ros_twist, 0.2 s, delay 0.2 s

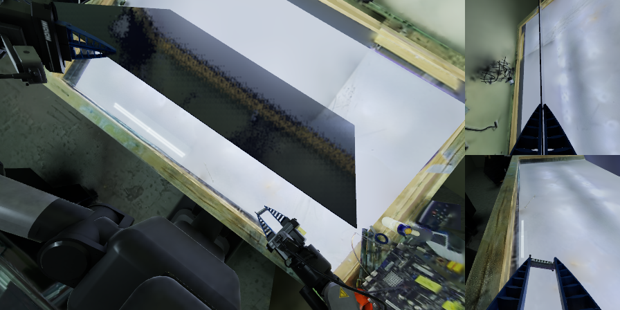R 225 -111 37, 10 87 -48, 99 -11 0, 33. L 357 387 335, 50 -65 -58, -76 -1 -65, 3. Camera 351 18 714, -5 10 -99, 58 -80 -11

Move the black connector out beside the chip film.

right_twist: {linear: {x: 0.073, y: -0.128, z: 0.004}, angular: {x: -0.10, y: 0.00, z: -0.08}}
right_gripper: {position: 0.020}
left_twist: {linear: {x: 0.000, y: 0.000, z: 0.000}, angular: {x: 0.00, y: 0.00, z: 0.00}}
left_gripper: {position: 0.000}
